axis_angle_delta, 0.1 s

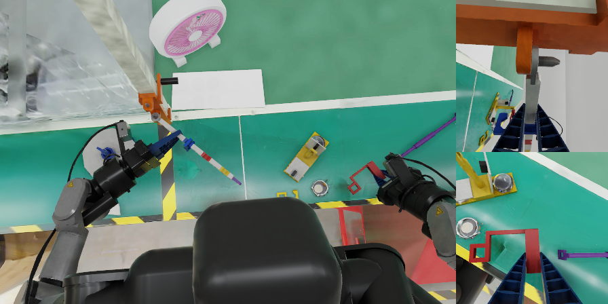R 209 -425 88, 46 20 -87, 51 -85 7, 19. L 347 115 182, 54 -84 -1, 8 4 100, 14. Camera 129 3 1147, 17 -1 -99, -8 -100 0

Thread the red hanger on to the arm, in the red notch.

right rotation: -0.01 -0.42 0.91 0.1; gripper: 0.0
left position: 0.4 -0.2 0.0; rotation: 0.00 0.00 1.00 3.9; gripper: 0.0
